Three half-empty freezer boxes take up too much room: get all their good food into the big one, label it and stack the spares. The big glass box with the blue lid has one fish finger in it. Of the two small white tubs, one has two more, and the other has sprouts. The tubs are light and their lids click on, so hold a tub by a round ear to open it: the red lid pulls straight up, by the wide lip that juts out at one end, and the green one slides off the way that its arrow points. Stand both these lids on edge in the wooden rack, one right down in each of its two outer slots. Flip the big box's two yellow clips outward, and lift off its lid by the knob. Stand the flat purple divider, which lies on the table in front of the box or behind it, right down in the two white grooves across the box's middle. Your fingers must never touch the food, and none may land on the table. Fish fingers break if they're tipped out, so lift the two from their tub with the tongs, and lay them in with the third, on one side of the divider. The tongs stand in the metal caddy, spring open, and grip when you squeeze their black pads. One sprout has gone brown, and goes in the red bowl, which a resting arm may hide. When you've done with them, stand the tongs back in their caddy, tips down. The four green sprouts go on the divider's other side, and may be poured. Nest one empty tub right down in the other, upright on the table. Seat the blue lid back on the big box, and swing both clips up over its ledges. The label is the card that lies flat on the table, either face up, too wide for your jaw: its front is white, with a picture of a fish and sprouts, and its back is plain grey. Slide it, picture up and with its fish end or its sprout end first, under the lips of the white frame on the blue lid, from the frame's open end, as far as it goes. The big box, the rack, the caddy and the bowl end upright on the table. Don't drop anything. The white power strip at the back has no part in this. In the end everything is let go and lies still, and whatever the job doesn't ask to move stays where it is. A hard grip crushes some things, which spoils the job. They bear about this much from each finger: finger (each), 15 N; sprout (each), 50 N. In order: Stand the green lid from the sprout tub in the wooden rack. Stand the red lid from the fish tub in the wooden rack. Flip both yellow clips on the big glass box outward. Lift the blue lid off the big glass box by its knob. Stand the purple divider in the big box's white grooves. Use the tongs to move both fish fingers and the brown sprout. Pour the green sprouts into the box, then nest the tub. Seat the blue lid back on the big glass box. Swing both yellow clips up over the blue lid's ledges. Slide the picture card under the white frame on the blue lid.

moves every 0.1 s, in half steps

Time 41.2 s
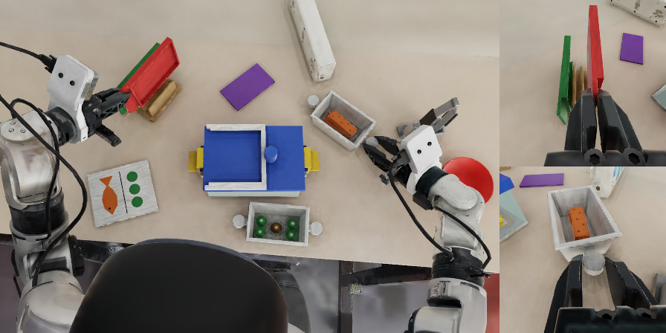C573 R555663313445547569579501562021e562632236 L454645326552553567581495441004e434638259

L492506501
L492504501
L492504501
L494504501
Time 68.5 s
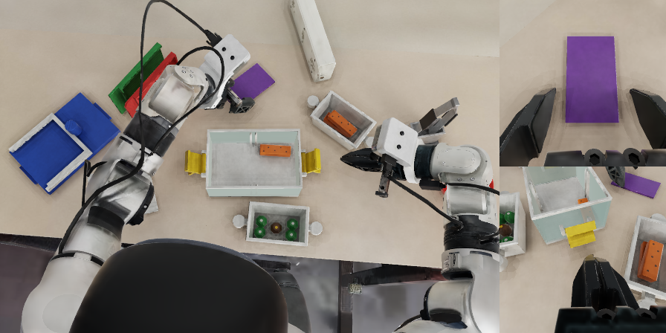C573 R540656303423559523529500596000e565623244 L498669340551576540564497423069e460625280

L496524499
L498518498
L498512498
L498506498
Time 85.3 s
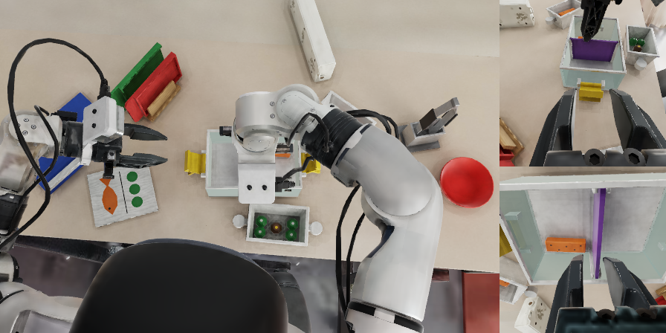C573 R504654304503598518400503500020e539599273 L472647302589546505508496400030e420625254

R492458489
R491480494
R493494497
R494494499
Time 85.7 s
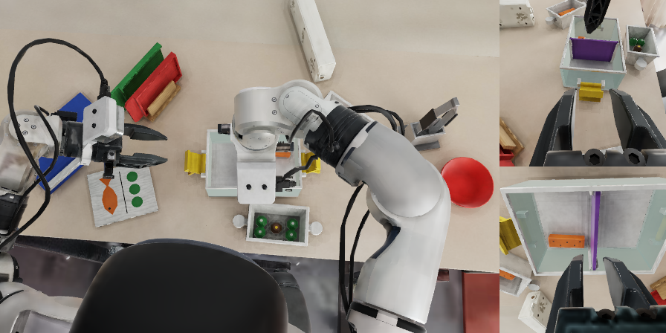C573 R504651304503598517400503500020e540597273 L472647302589546505508496400030e420625254

R494494499
R494494499
R496496499
R496496501
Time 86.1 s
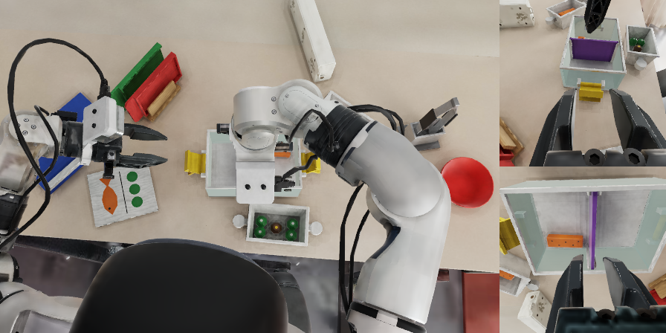C573 R503651303502599517400502500020e540597273 L472647302589546505508496400030e420625254

hold
hold
hold
hold
R514488501499508506540 L471502509500492502511
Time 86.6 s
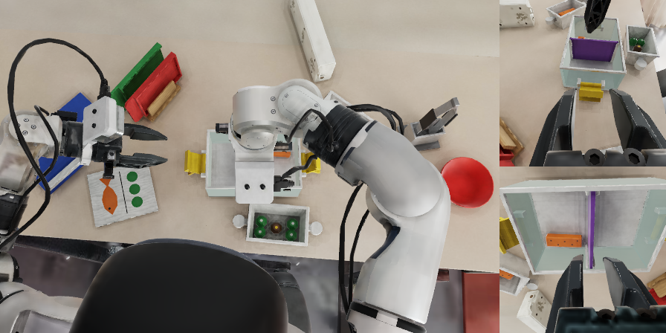C573 R503650304502599517400502500026e541597272 L472647302589546505508496400032e419625254

R531474502498516513540 L442504519501484504511
R529474501498514513531 L444502518500486502507
R524474498498512513511 L443498521500486502500
R528470499499514514500 L433500523500482502500
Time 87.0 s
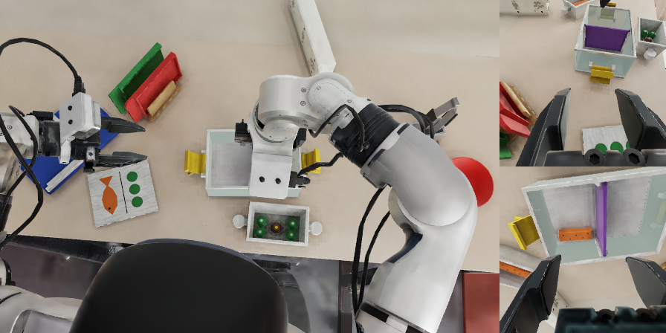C573 R509645305497598517401495510063e546595270 L462648306587548513517495402041e418623252

R539464501497520519500 L417504525501478504500
R526474499499514514500 L439502519501484504500
R524474498497514515500 L439504519501482504500e489478498
R530470499497516517500 L431506521499480506500e490476500
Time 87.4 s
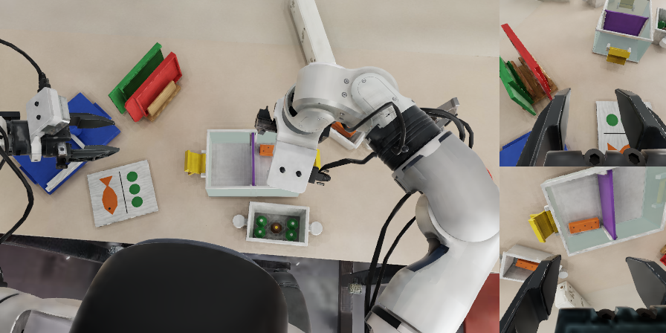C573 R515639305490598517403486521063e552593266 L450649309583550522528496404041e417621251

R539464501497520519500 L419506523499476504500
R529474501499516514500 L442506517498482500500
R529476501497518517500 L440512515498480502500
R535474500498522521500 L434520516499474506500
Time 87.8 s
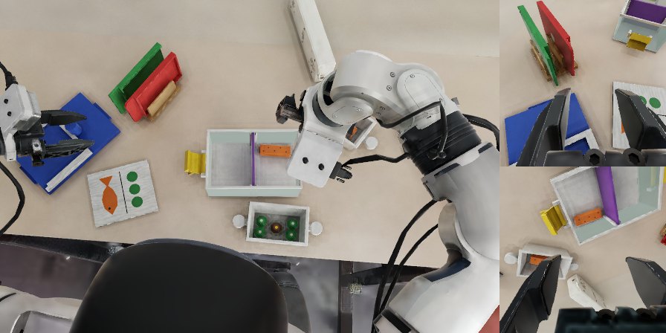C573 R521634306483597519408477532063e556591263 L438650312579552532541495409041e416619252

R537476501498522521500 L432524515498472509500
R539478501496524523500 L433530512498466509500
R541478503495528527500 L429540513498460509500
R533486500496522521500 L451528509499472506500
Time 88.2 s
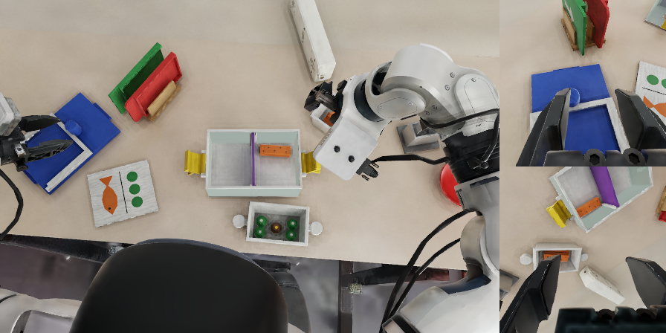C573 R528629307473594521418466546063e561591258 L427656314569556546558496419041e416620251

R529488501498524521500 L459524508499476504500
R533490500498528525500 L460524505499478504500
R543488502498536531500 L468520504499482504500
R541490503496536533500 L484512501498492502500
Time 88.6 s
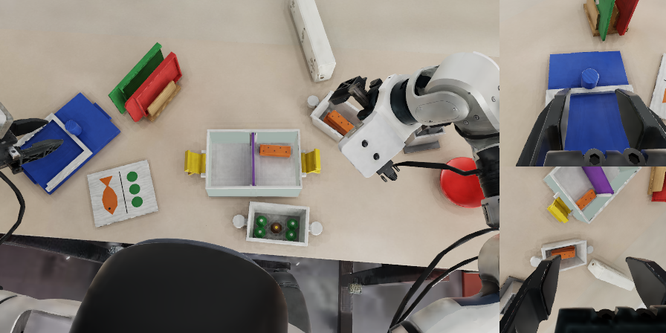C573 R535627307464590525432456559063e564592253 L421659315562557553567497426041e416621250

R539490503498536533500 L494504499
R539492503498536533500 L498504498
R537494503498536533500
R538496505498536533500
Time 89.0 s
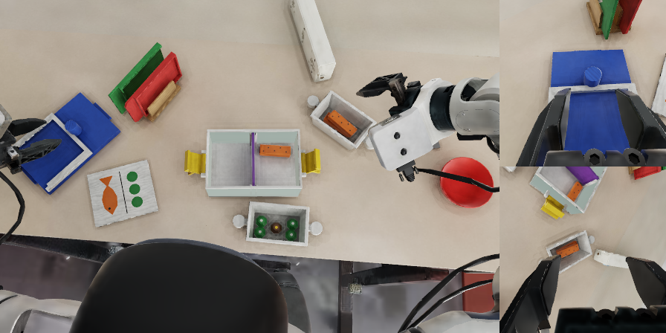C573 R542626308454583533455447572063e568593249 L420659316561558554568497426041e416621250

R540498505498536533500
R540498505498538533500
R539498503498538533500
R541498503498538533500
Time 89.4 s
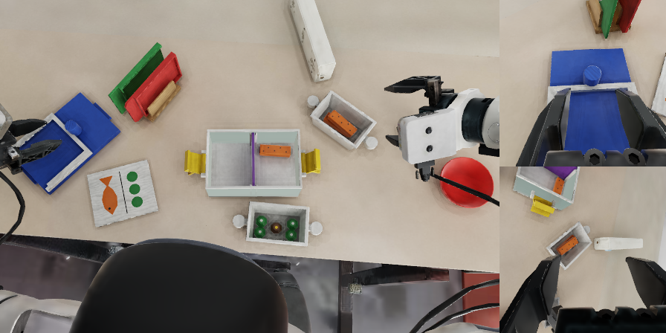C573 R549625308448574542483442580063e570594244 L420660315561558554568497426041e416621250

R539500503498536531500
R542500505498538531500
R545500502498538531500
R547502502496538533500
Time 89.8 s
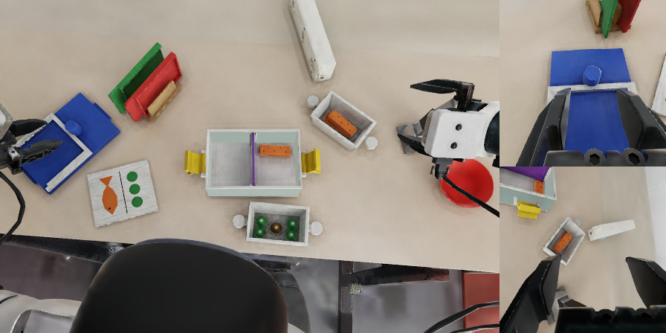C573 R556625309445565553510442581063e571595240 L421660315561558554567497426041e416621250

R547502502496538533500
R547502503498540531500
R549502501498540531500
R545504500496540531500
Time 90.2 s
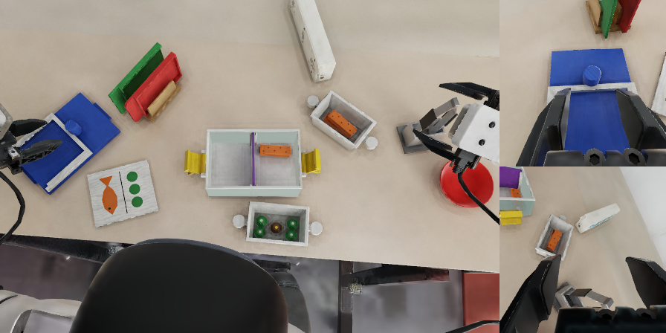C573 R564624310447555564538447576063e572596237 L421660315561558554567497426041e416621250

R542508498496538531500
R542512498496538531500
R540518499496538531500
R540520497496540531500
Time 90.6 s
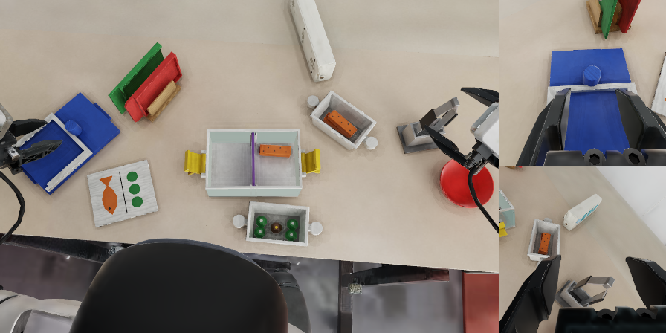C573 R570626310453547574562458566063e572596235 L421660315561558554567497426041e416621250

R538526495496540531500
R536530495496538531500
R531538494496538531500
R531544492496540531500
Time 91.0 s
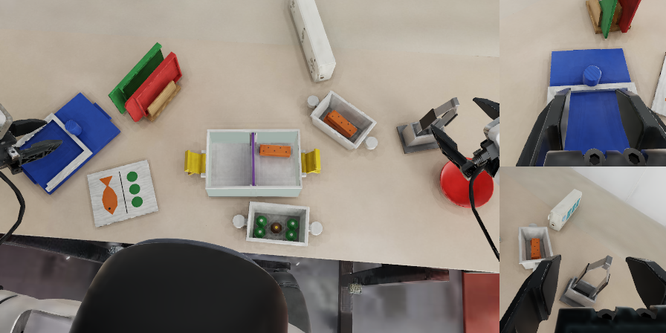C573 R575630310462540583581472551063e573597233 L421660315561558554567497426041e416621250

R527554491496538531500
R523554490495536527500
R515542491497526519500
R514536489497522515500
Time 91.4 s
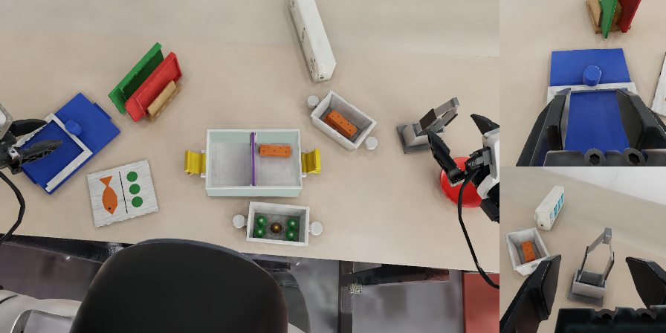C573 R578637309471536588592485536063e573599232 L421660315561558554567497426041e416621250

R513536492496520513500
R512536490494518513500
R510532490496516511500
R512526488495512507500
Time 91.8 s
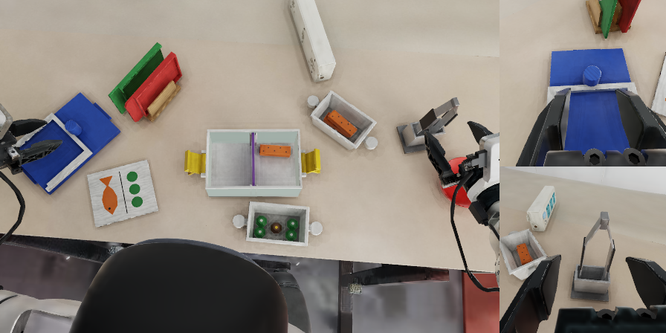C573 R578642309477534591596494527063e573601232 L421660315561558554567497426041e416621250

R510524488495510507500
R510526488495512507500
R510530488496512509500
R510528488495512507500
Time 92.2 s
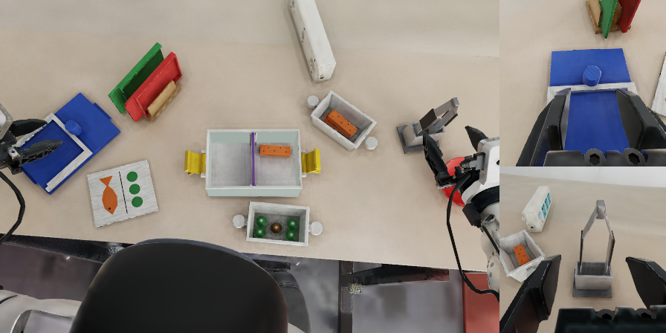C573 R579644309480533592598499522063e573603232 L421660315561558554567497426041e416621250

R510520490494508503500
R510516490496506501500e502508487
R506514489e502508487
R505506493
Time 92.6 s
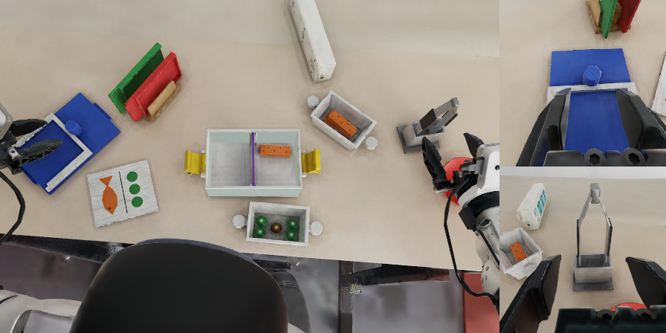C573 R580646308482534592598502518063e573604231 L421660315561558554567497426041e416621250

R504498497
R505506493
R505508493
R503508493
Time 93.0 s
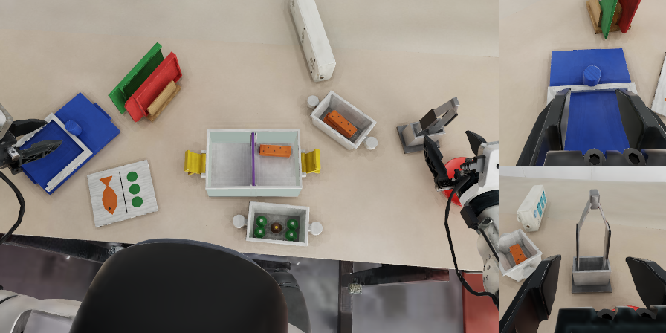C573 R580646308482534592598501518063e573604231 L421660315561558554567497426041e416621250

R503506495
R502502498
hold
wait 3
R497506519
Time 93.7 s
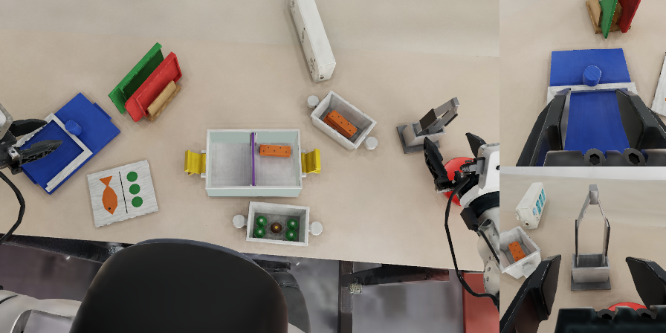C573 R580647308483535592598501518063e573605231 L421660315561558554567497426041e416621250

R496510531500498498500
R495512540
R498508533
R497508527
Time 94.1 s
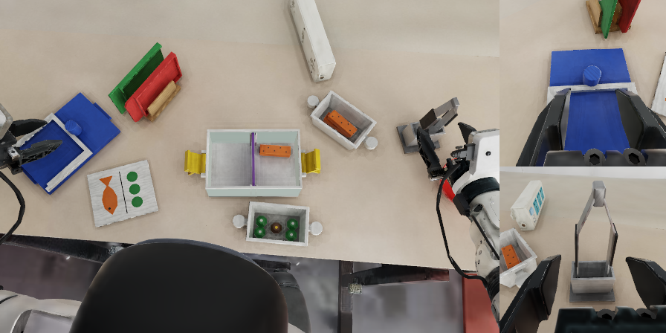C573 R579649313482535592598500519063e572608235 L421660315561558554567497426041e416621250

R498504523
R497502519
R497500519
R495500519
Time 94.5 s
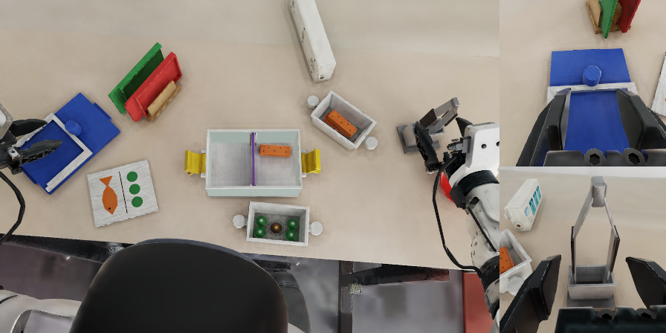C573 R579650316483536592598499518063e572610237 L421660315561558554567497426041e416621250

R494500521
R495500517
R496498513
R497496507
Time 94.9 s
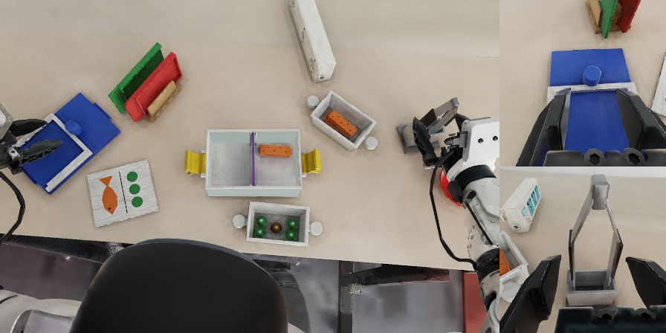C573 R579651318483536592598499518063e571611239 L421660315561558554567497426041e416621250

R495494507502498500468
R493494507502498500468
R495494507502498500480
R496498503
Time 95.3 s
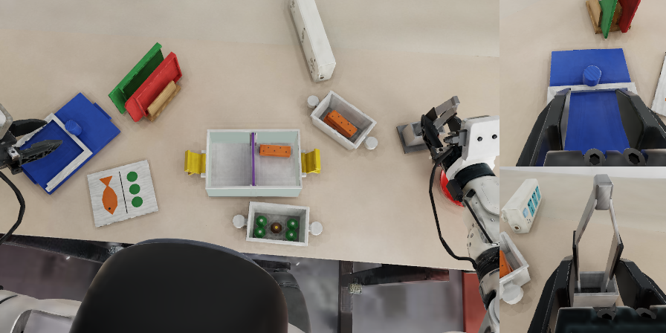C573 R579651318483536592598499519034e571611239 L421660315561558554567497426041e416621250

R498498502
R496498503
hold
hold
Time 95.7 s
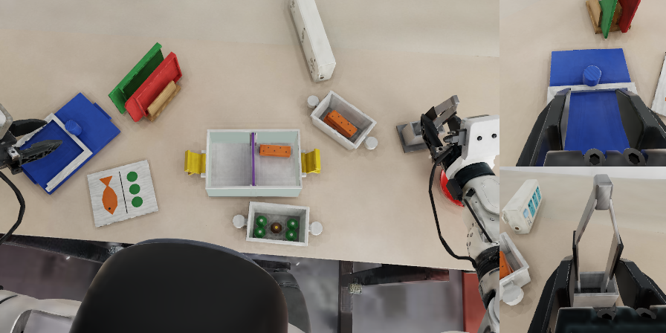C573 R578650319482535592598499519034e571611239 L421660315561558554567497426041e416621250

hold
R498500500500500502507
hold
R500474500
R500450498
R498432498
R494428499498500502500
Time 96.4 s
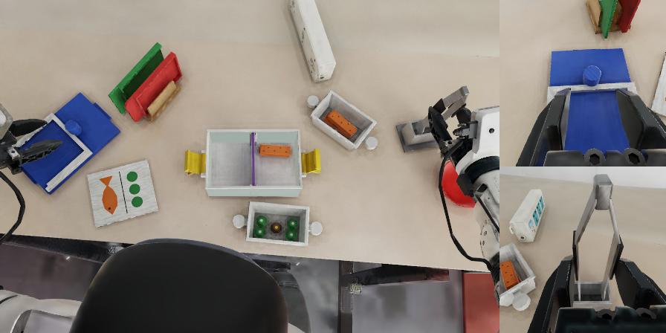C573 R578641319482535592598497520034e572605237 L421660315561558554567497426041e416621250

R468434502498486502500
R444444504498474502500
R424458506496464503500
R420464505496462501500
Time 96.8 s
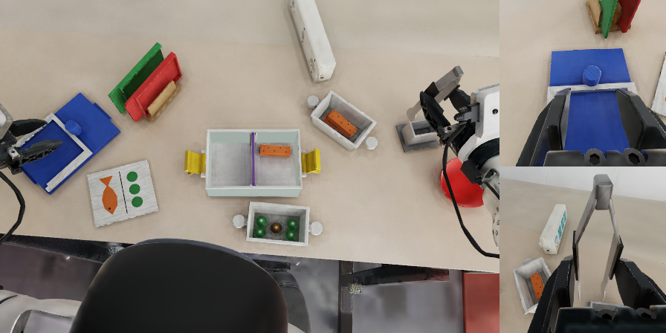C573 R569631320468535588594499535034e572600236 L421660315561558554567497426041e416621250

R442478503498470500500
R440494503498470500500
R432506504498466500500
R446506504500474500500
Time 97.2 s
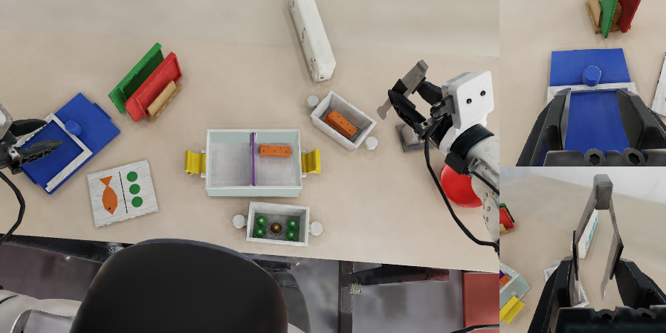C573 R556631321450536579585500553034e572600239 L421660315561558554567497426041e416621250

R456516504500478500500
R460522503500478500500
R458528506500478500500
R470524503500482498500e493528516
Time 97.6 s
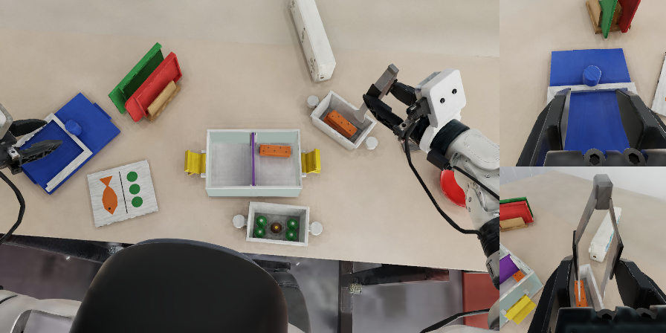C573 R548635322440536572577501564034e571604243 L421660315561558554567497426041e416621250

R484514501500490498500e495522507
R486506503502492500500
R489502504502494500500
R484508503500492500500
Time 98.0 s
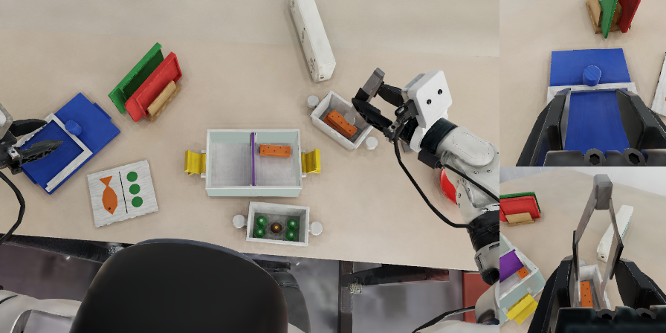C573 R545637322436536568573500568034e570607245 L421660315561558554567497426041e416621250

R488508502500494500500
R488506502500494502500
R488506502502494502500
R486506503502494500500
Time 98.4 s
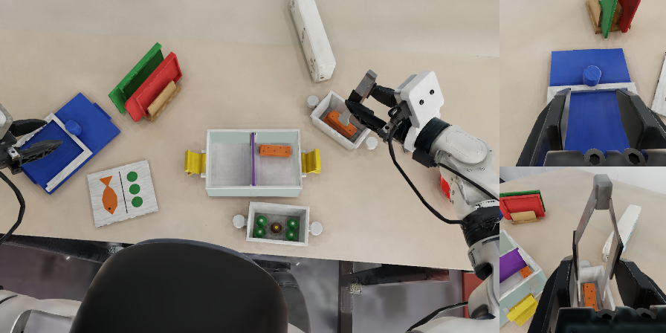C573 R543638322433535566570500571034e569608246 L421660315561558554567497426041e416621250

R492504501
R496504501
hold
hold
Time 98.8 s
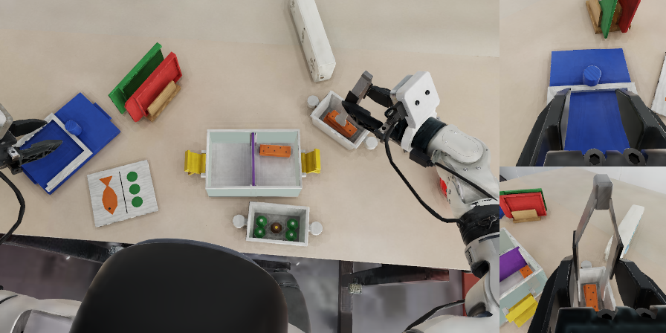C573 R542639322433536565569500572034e569609247 L421660315561558554567497426041e416621250

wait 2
R502510502
R505522503
R505522503
R506524499
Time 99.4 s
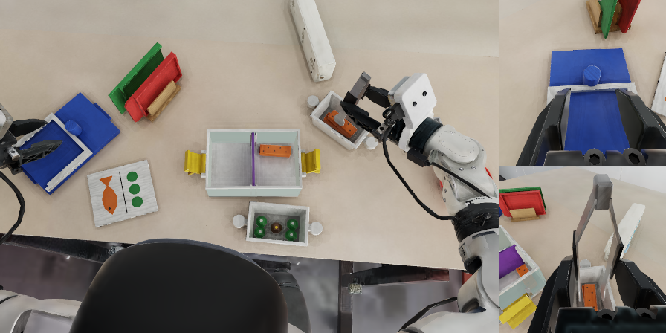C573 R542641323432535565569499572034e568611248 L421660315561558553567497426041e416621250

R504524497
R502526498
R502518498
R504518497
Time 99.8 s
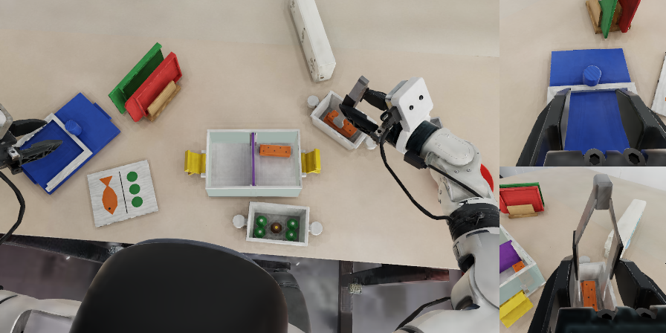C573 R542644323433535565569499572034e567613248 L421660315561558553567497426041e416621250

R503520495
R504522497
R502522498
R502516498
